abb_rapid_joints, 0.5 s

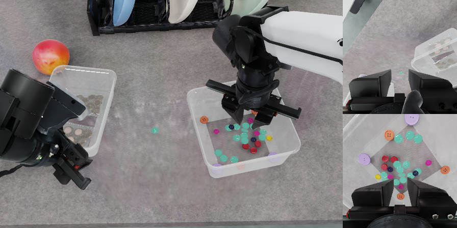R joints 29 112 76 -57 1 56, 299 -134 37, -2 -3 -100, 46 89 -4, 23. L joints -31 59 41 -46 7 15, 198 157 113, 31 -34 -89, 73 68 -1, 29. Camera -116 -11 717, 54 3 -84, 0 -100 -3
T_ROB_R: MoveAbsJ [29.1,111.6,76.1,-56.9,0.8,56.4], vmax, fine, tool0;
T_ROB_R: g_MoveTo 23.0;
T_ROB_L: MoveAbsJ [-31.1,58.7,41.2,-45.6,6.6,14.6], vmax, fine, tool0;
T_ROB_L: g_MoveTo 28.9;

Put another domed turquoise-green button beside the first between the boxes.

T_ROB_R: MoveAbsJ [29.4,112.9,75.0,-54.8,0.7,56.6], vmax, fine, tool0;
T_ROB_R: g_MoveTo 21.8;
T_ROB_L: MoveAbsJ [-31.0,58.7,41.2,-45.5,6.7,14.7], vmax, fine, tool0;
T_ROB_L: g_MoveTo 29.3;
